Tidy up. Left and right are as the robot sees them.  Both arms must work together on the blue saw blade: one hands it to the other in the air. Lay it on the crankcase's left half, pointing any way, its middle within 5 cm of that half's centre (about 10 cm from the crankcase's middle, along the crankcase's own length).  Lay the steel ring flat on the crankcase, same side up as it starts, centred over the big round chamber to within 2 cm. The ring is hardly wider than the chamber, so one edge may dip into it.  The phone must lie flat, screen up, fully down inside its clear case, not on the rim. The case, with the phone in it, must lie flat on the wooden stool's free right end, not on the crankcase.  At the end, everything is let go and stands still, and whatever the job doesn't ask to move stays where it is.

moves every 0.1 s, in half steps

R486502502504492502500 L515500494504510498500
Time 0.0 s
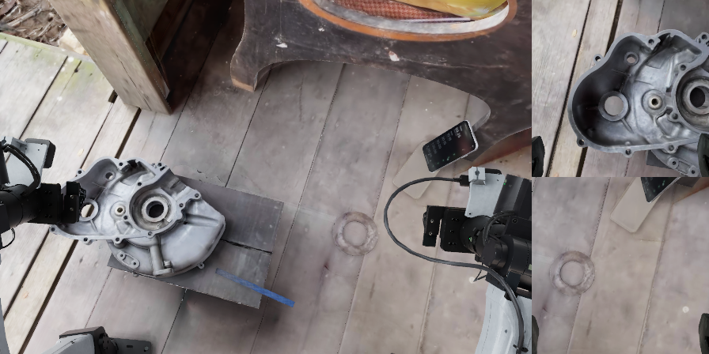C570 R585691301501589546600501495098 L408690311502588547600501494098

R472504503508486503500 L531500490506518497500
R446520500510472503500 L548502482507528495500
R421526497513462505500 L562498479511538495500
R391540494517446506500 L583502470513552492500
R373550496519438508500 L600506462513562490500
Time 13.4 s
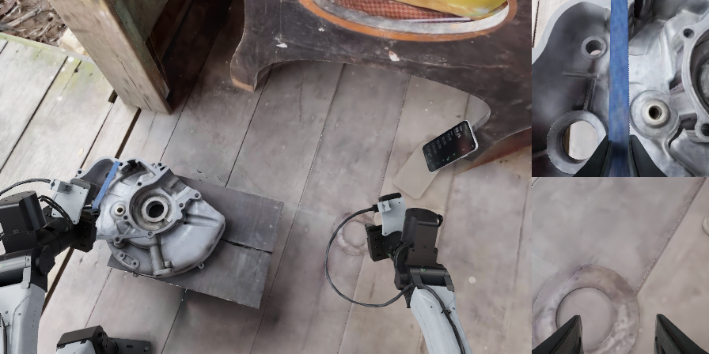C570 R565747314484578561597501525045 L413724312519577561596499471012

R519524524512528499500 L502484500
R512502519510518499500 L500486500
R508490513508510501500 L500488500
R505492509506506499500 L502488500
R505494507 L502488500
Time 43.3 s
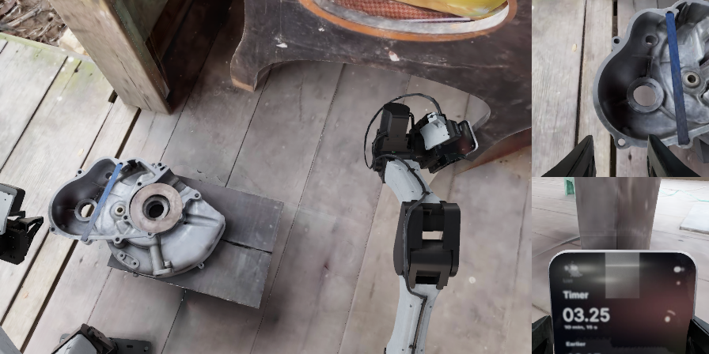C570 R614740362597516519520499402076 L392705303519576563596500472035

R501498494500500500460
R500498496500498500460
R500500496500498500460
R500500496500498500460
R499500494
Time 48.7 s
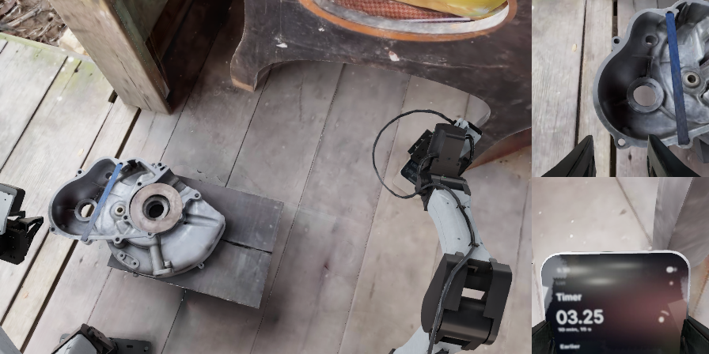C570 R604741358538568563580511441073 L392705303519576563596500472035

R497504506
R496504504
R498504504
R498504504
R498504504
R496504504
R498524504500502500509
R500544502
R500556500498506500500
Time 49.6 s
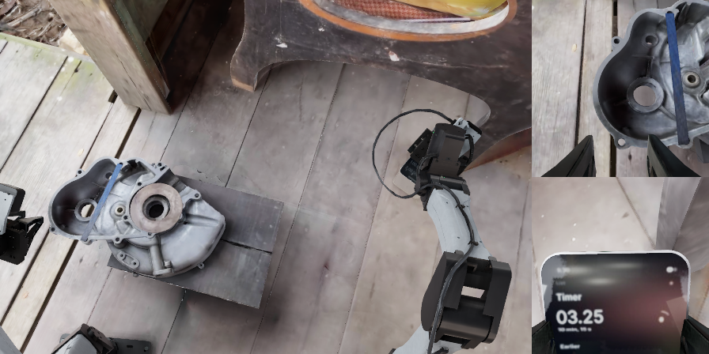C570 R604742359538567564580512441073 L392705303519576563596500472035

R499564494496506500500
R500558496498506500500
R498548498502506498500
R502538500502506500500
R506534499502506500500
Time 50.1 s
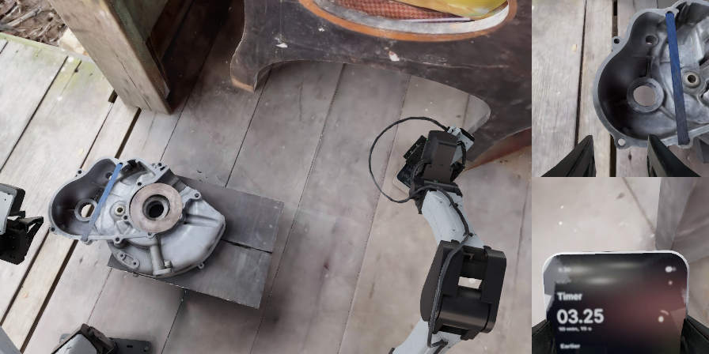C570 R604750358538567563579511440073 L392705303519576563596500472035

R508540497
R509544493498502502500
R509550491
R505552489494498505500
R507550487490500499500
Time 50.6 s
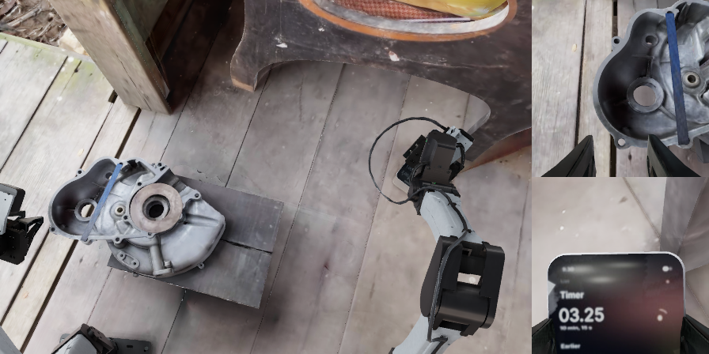C570 R605752360538565566580513441073 L392705303519576563596500472035

R508546483485504492500
R502544482479502488500
R498540482476502485500
R500538482476504485500
R496536480476504485500
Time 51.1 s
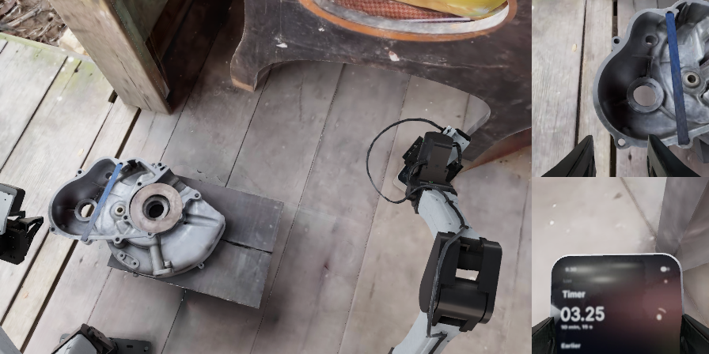C570 R606754360542565563580506440073 L392705303519576563596500472035

R493534475483504488500
R492530469489504491500
R490522469493504495500
R490516467496504496500
R488510469
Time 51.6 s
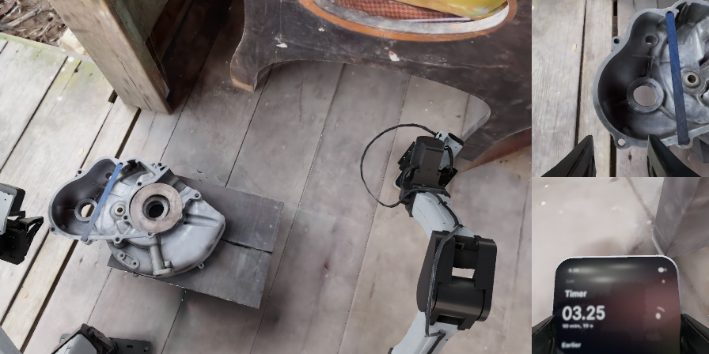C570 R604757357545566561580501440073 L392705303519576563596500472035

R489502473500506500500
R489498473502506500520
R489498475502506500520
R487498475502506500518
R489500473500506500506
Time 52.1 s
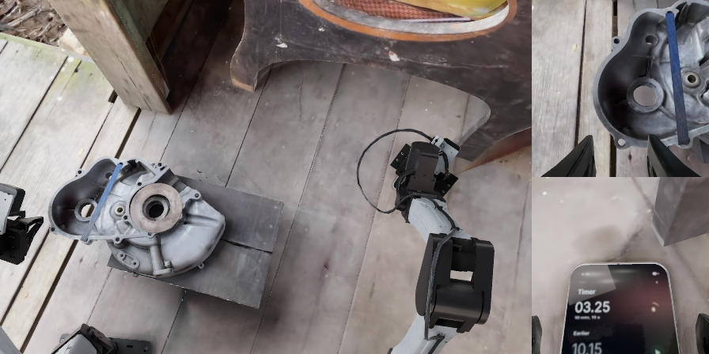C570 R602758355545565561580501440096 L392705303519576563596500472035

R486498479494502505500
R484494486489500509500
R488500487483500514500
R490506487480500516500
R494520483474502519500
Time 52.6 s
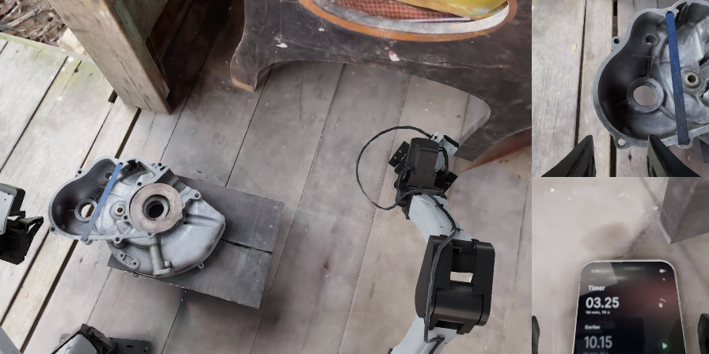C570 R600756356542569559581502441097 L392705303519576563596500472035

R495538472468502522500
R495542470466504522500
R496546466462504522500
R494550464460504523500
R492550465460502523500
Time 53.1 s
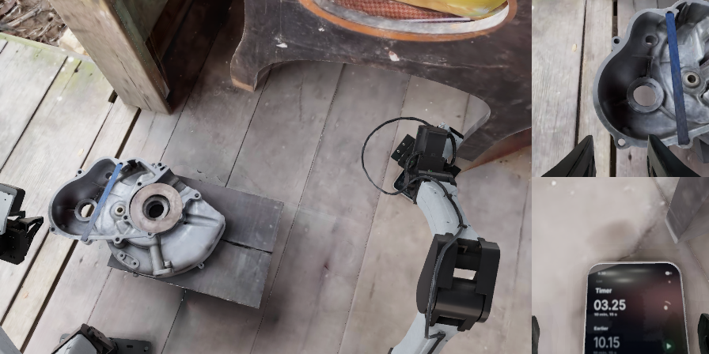C570 R600754357536577552580503441097 L392705303519576563596500472035

R492548463460502523500
R492548461460502523500
R490546461464504520500
R489546459468504516500
R492532469479504508500
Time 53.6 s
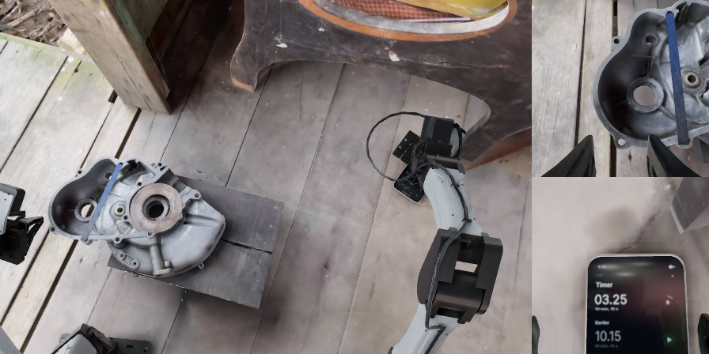C570 R600755357529585544580503441097 L392705303519576563596500472035

R496518480488502503500
R498516484490502501500
R498516484490502503500
R498516484490502503500
R498516484490502503500
R498516484490502503500
R498516484490502503500
R498516484492502501500
R498516486492502501500
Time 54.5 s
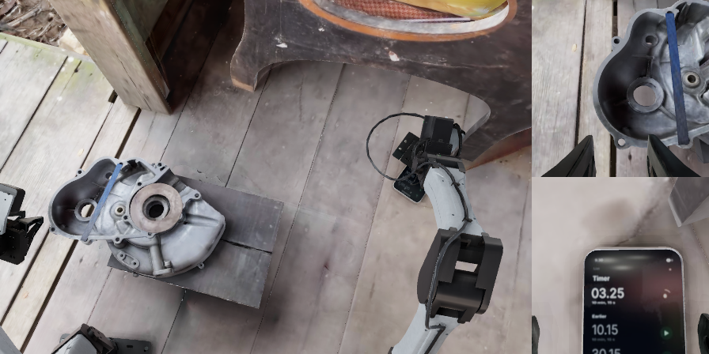C570 R600755356529586542580502441097 L392705303519576563596500472035

R499516488494502501500
R499514490494502501500
R499514490
R499514492
R499514492
R499512492
R499512492
R499512492
R499512492
R499512492
R499512492
R499512494
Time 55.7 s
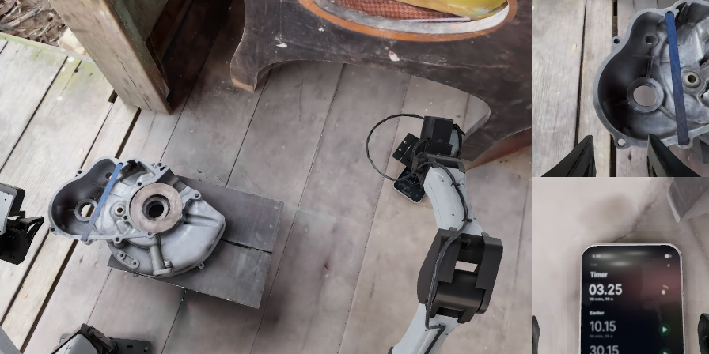C570 R600755355529587541580502440097 L392705303519576563596500472035

R499512494
R500510496
R502508496
R502508496
R502506496
R502506496
R502506496
R502506496
R500506496
R500506496
R502506498
R502506496
R507516491492500503500
R511522487486500504500
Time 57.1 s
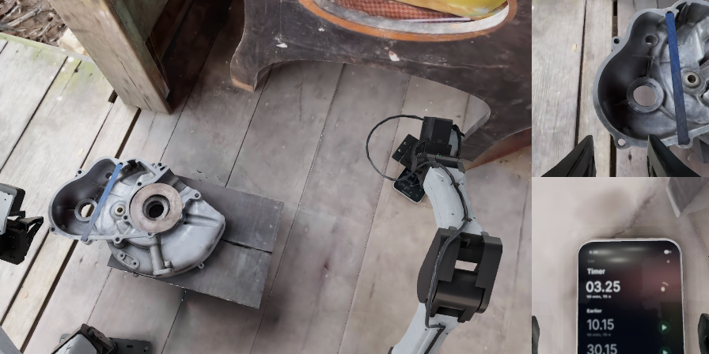C570 R600757354528588539580501440097 L392705303519576563596500472035

R509538487488498503500
R507546487492498503500
R499544488
R493546491
R491540495
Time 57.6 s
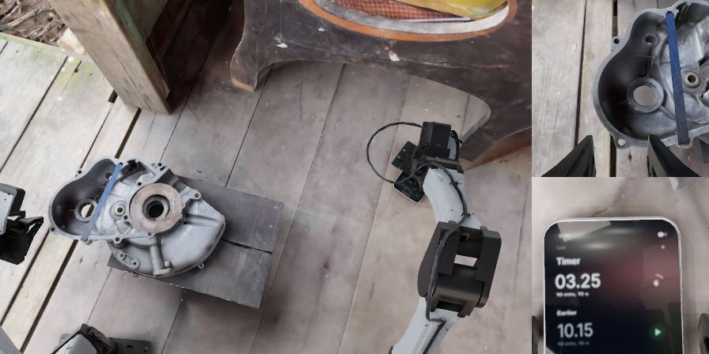C570 R601763352528589535579499439097 L392705303519576563596500472035

R492536497
R493526493
R493514489
R492514487494496503492
R492516487494496503492
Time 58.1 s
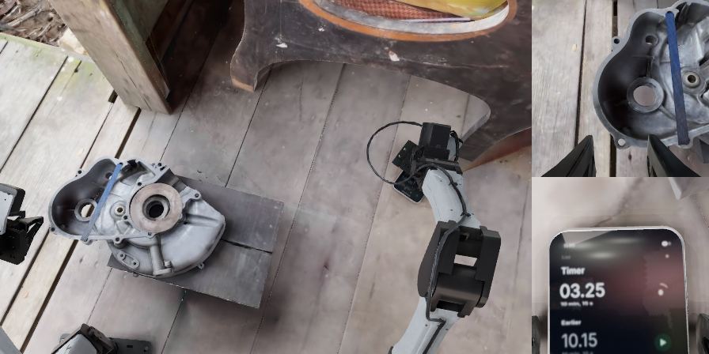C570 R601763353529588537579500439092 L392705303519576563596500472035

R492516487494496503484
R492516487494496503484
R492516487494496503484
R492516487494496503484
R492516487494496503492
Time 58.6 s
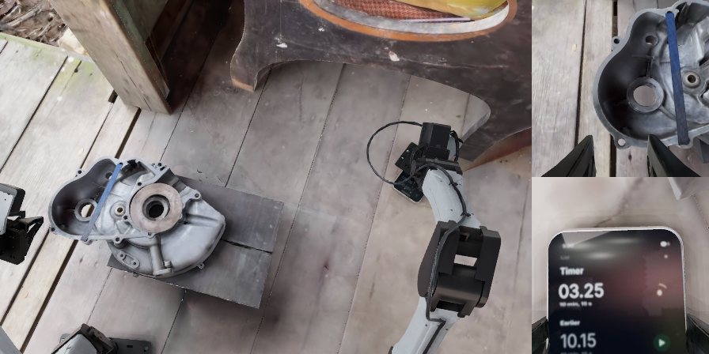C570 R601763354529588537579500439078 L392705303519576563596500472035

R492516487494496503492
R491504477492498503492
R490494465490498503490
R482472452490498503490
R478448444492498503490
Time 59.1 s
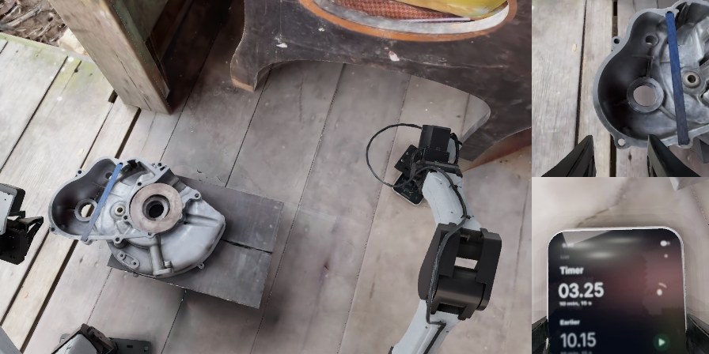C570 R600763351528589536579500439078 L392705303519576563596500472035

R459434440494496501490
R442420446498492498490
R410402456506488497490
R391384462514484496490
R377368460518484496490
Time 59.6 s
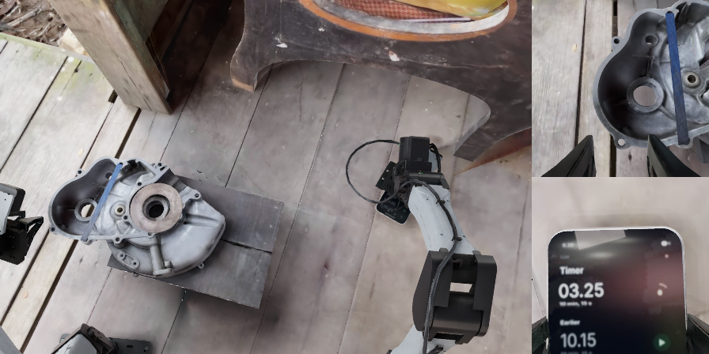C570 R584755337522593530586496448078 L392705303519576563596500472035

R372362454520484496490
R370362452520486496490
R370366450520486496490
R369382442516490496490
R366394441516492498490
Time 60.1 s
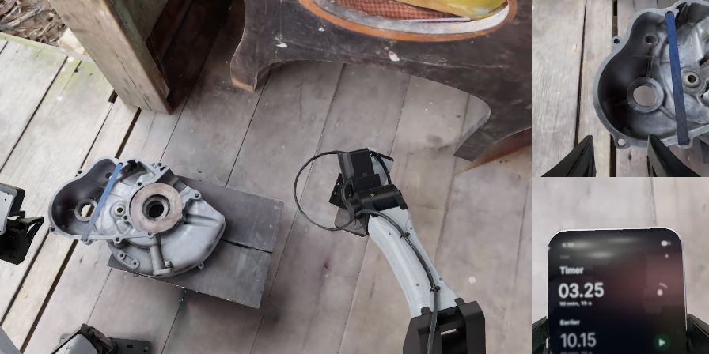C570 R553739325516592537594497465078 L392705303519576563596500472035

R362412441516496498490
R359428444516498498490
R359442442516500498490
R357452446518504500490
R363468449516506500490
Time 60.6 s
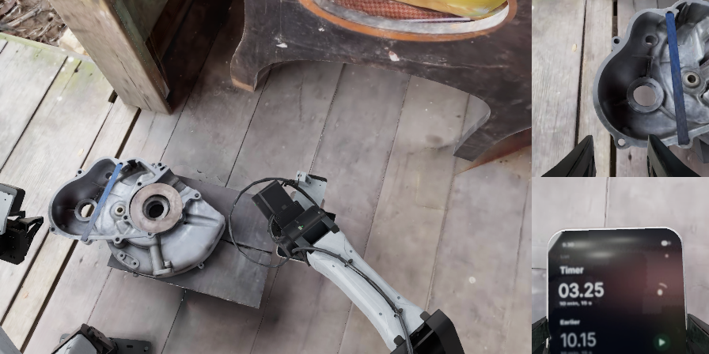C570 R520733310512591539597496478078 L392705303519576563596500472035

R368476451516508500490
R387472461516508502490
R400468469516510502490
R434488487517510504490
R460512501519510504490
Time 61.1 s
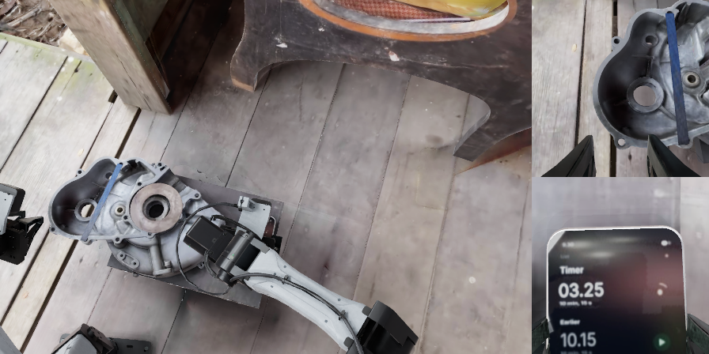C570 R496737299511591540598496481078 L392705303519576563596500472035

R487522512516510502490
R496522517516510502490
R498516520514508502490
R500518514510506501490
R500512514506504501490
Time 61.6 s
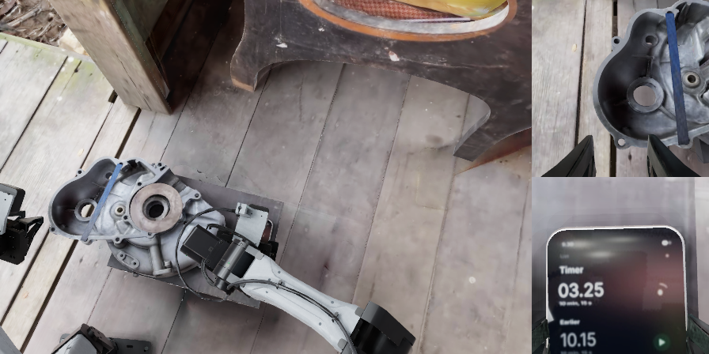C570 R495739298511589544598498479078 L392705303519576563596500472035

R499506512506504501490
R499506512504504502490
R501508512504504502490
R499506512504504502490
R499508512504504502490
R499508512504504502490
R499506512504504502490
R499506512504504502490
R499508512504504502490
R499506512504504502490
R499508512504504500490
R499508512504504502490
R499506512504504502490
R499506512504504502490
R500502504502502500516
R500498496498498500516
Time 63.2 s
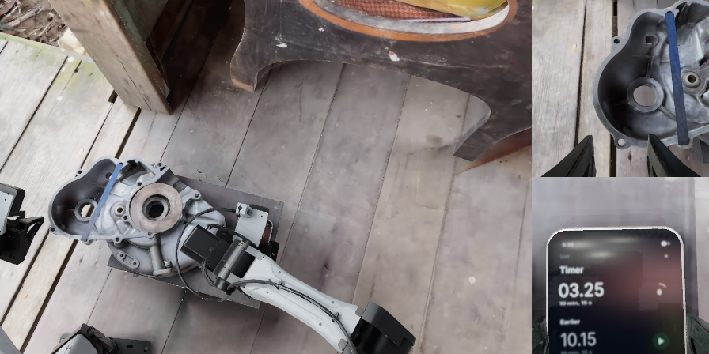C570 R495739299511589544598498479086 L392705303519576563596500472035

R500500498500500500512
R500500500
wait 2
R500480500
R502460500
R507428491500498502500
R515400486502494502500
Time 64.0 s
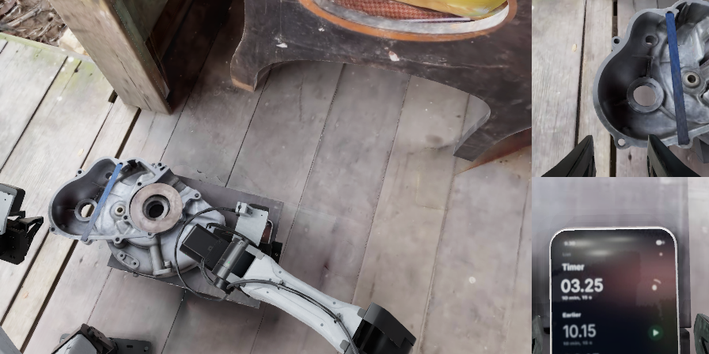C570 R495737298511590542598498479092 L392705303519576563596500472035

R542400465502490496500
R570402444501486490500
R581404436501484490500
R579412437501482488500
R561432453501486490500
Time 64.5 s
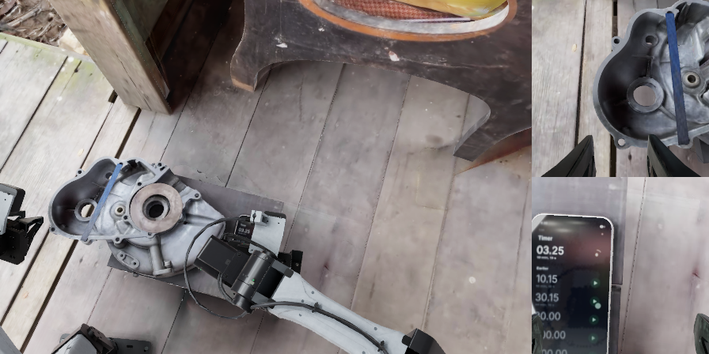C570 R505722289511590542599494486092 L392705303519576563596500472035

R547450469501488492500
R525468487504494496500
R506476499506498501500
R500478504506500503500
R498478504506500503500
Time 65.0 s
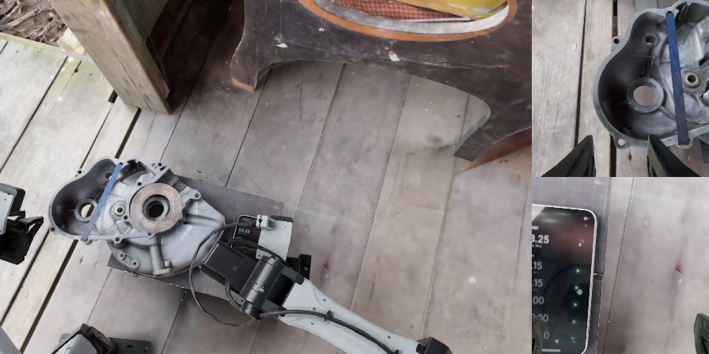C570 R508720287512590541599492489092 L392705303519576563596500472035

R500478504506500503500
R498478504506500503500
R500478504506500503500
R500478504506500503500
R498478504506498503500
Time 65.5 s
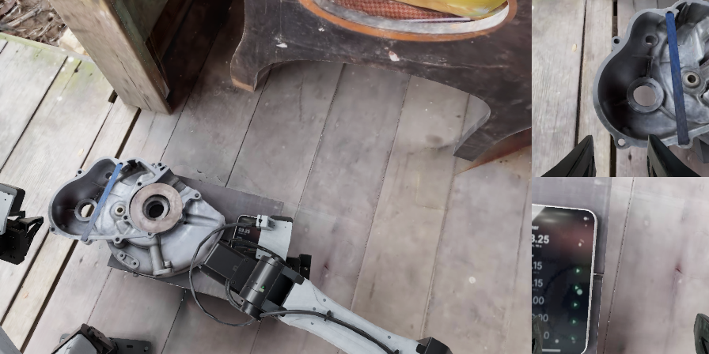C570 R508720287512590541599492489092 L392705303519576563596500472035

R500478504506498503500
R498478504506500503500
R498478504506500503500
R500478504506500503500
R498478504506500503500
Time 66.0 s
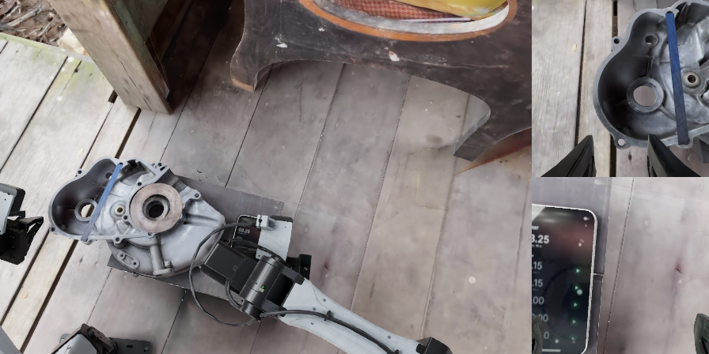C570 R508720287512590541599492489092 L392705303519576563596500472035

R498478504506498503500
R500478504506498503500
R500478504506500503500
R498478504506500503500
R500478504506500503500
R500478504506500503500
R498478504506500503500
R498478504506500503500
R498478504506498503500
R500478504506498503500
R500478504506500503500
done
